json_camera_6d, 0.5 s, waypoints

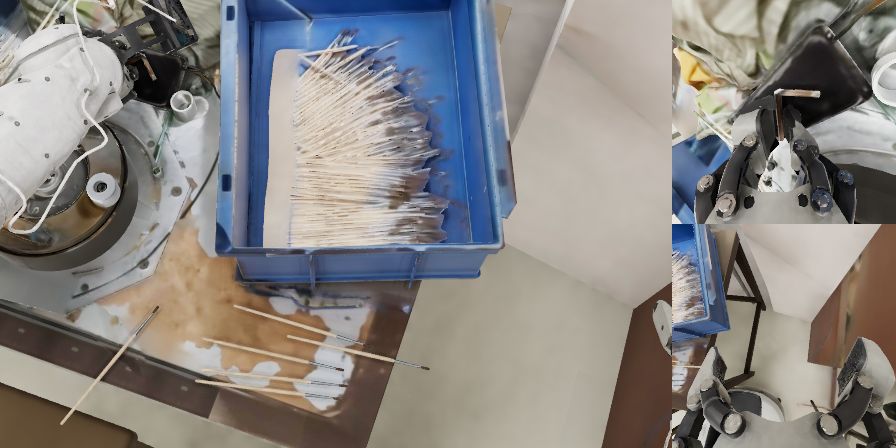R 346 81 734, 16 -53 83, 98 17 -7, 120. L -281 -211 1106, -1 -26 97, 45 86 23, 5. Camera 1008, 0 -34 -94
{"right": {"position": [0.346, 0.081, 0.734], "rotation": [0.106, -0.828, -0.551, 0.982, 0.175, -0.073], "gripper": 0.120}, "left": {"position": [-0.281, -0.211, 1.106], "rotation": [0.893, -0.437, -0.110, 0.450, 0.863, 0.231], "gripper": 0.005}}

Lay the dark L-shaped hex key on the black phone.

{"right": {"position": [0.346, 0.081, 0.734], "rotation": [0.106, -0.828, -0.551, 0.982, 0.175, -0.073], "gripper": 0.120}, "left": {"position": [-0.282, -0.209, 1.106], "rotation": [0.893, -0.435, -0.111, 0.449, 0.861, 0.237], "gripper": 0.017}}
